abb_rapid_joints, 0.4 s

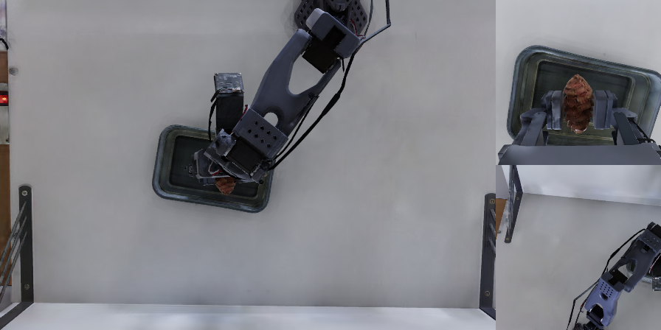R joints 36 18 -22 84 43, 211 -154 63, 14 -14 -98, 7 -99 15, 33. Camera 156 -128 729, 7 1 -100, -2 100 1
MoveAbsJ [36.0,17.6,-21.9,84.1,42.8], vmax, fine, tool0;
g_MoveTo 33.4;

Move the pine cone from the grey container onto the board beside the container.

MoveAbsJ [28.1,-6.9,-5.4,86.0,50.5], vmax, fine, tool0;
g_MoveTo 19.1;
